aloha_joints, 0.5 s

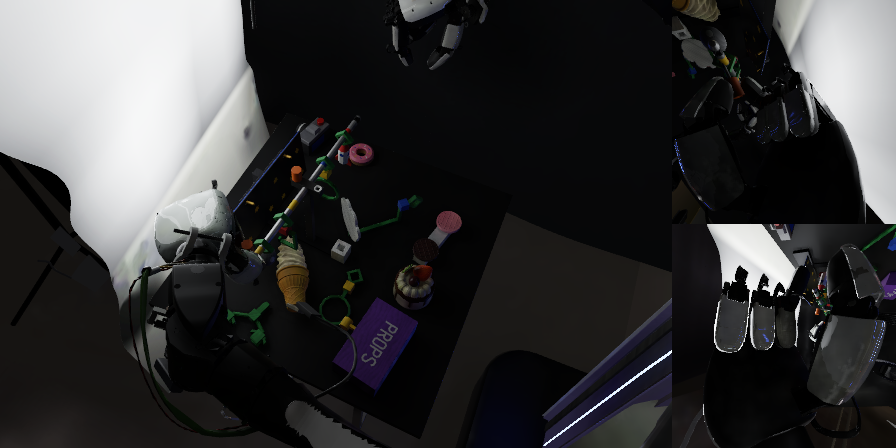R joints 16 -29 59 10 -38 -81, 429 -294 199, -12 55 -83, -98 -22 0, 24, tips 36 96 70, 38 47 75, 22 74 7, 37 72 -7, 50 71 -23. L joints -1 -62 96 -69 43 125, 525 161 203, -32 -57 -76, 80 -59 10, 13, tips 25 -89 75, 25 -49 77, 19 -76 9, 34 -74 0, 49 -77 -18. Camera 273 443 832, 21 -50 -84, -92 -40 0
[-0.012, -1.083, 1.675, -1.202, 0.749, 2.181, 0.13, 0.025, -0.089, 0.075, 0.025, -0.049, 0.077, 0.019, -0.076, 0.009, 0.034, -0.074, 0.000, 0.049, -0.077, -0.018, 0.274, -0.504, 1.024, 0.179, -0.669, -1.418, 0.26, 0.036, 0.096, 0.070, 0.038, 0.047, 0.075, 0.022, 0.074, 0.007, 0.037, 0.072, -0.007, 0.050, 0.071, -0.023]

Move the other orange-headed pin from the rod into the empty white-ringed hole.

[-0.106, -1.241, 1.758, -1.162, 0.900, 2.166, 0.00, 0.025, -0.089, 0.075, 0.025, -0.049, 0.077, 0.019, -0.076, 0.009, 0.034, -0.074, 0.000, 0.049, -0.077, -0.018, 0.275, -0.504, 1.024, 0.179, -0.669, -1.418, 0.33, 0.036, 0.096, 0.070, 0.038, 0.047, 0.075, 0.022, 0.074, 0.007, 0.037, 0.072, -0.007, 0.050, 0.071, -0.023]
